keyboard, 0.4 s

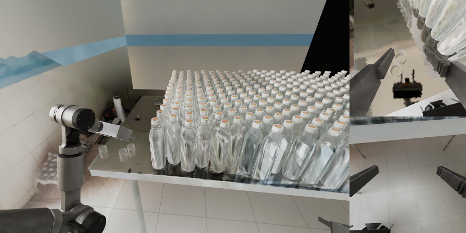R 498 539 275, 19 68 71, 97 0 -26, 92. L -206 424 573, 29 71 64, 92 -3 -39, 50. Base. Head 14 30. Camera 535, -1 50 87, 100 1 0

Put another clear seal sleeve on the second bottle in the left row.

L> a40 f57 s8 q1 j1 B 0 0 0.1
